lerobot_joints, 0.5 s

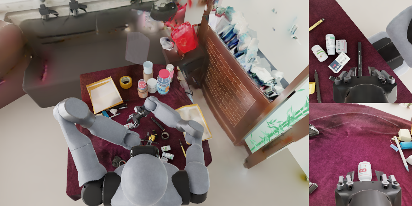R joints 2 80 -46 56 13 -5 -69, 506 151 22, -18 63 -76, 91 41 12, 60. L joints 119 70 -69 -132 -70 23 13, 207 4 94, -14 -27 -95, -89 46 0, 35. Camera -128 -25 1313, 54 -2 -84, -3 -100 0
{"right_j1.pos": 1.6, "right_j2.pos": 80.1, "right_j3.pos": -45.5, "right_j4.pos": 55.6, "right_j5.pos": 13.4, "right_j6.pos": -5.1, "right_j7.pos": -68.9, "right_grip.pos": 67, "left_j1.pos": 118.7, "left_j2.pos": 69.5, "left_j3.pos": -69.2, "left_j4.pos": -131.7, "left_j5.pos": -69.8, "left_j6.pos": 23.1, "left_j7.pos": 13.0, "left_grip.pos": 39}

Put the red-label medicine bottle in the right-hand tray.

{"right_j1.pos": 2.7, "right_j2.pos": 80.4, "right_j3.pos": -48.1, "right_j4.pos": 54.9, "right_j5.pos": 15.6, "right_j6.pos": -4.2, "right_j7.pos": -68.0, "right_grip.pos": 26, "left_j1.pos": 118.7, "left_j2.pos": 69.5, "left_j3.pos": -69.2, "left_j4.pos": -131.7, "left_j5.pos": -69.8, "left_j6.pos": 23.1, "left_j7.pos": 13.0, "left_grip.pos": 39}
